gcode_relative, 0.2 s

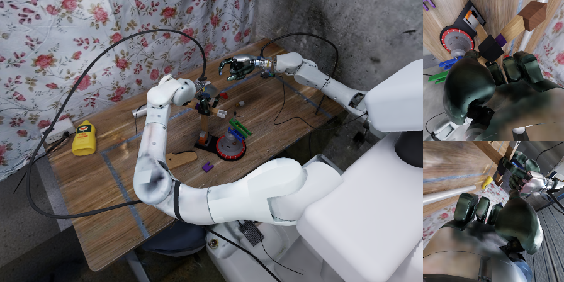R 586 -59 302, -10 100 -1, -99 -10 3, 34, tips 41 -134 244, 42 -180 244, 37 -138 147, 59 -137 142, 72 -143 123. L 524 56 221, 0 0 -100, 55 -83 0, 22, tips -31 155 229, -30 189 229, -9 153 138, 12 156 132, 27 165 118. Camera -57 482 1002, 47 -35 -81, -59 -80 0

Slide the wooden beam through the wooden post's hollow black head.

T1 G91 G1 X0.0 Y0.0 Z0.0 A0.0 B0.0 C0.0 S36.2
T2 G91 G1 X-11.9 Y-7.6 Z-0.6 A0.0 B0.1 C-0.2 S0.0
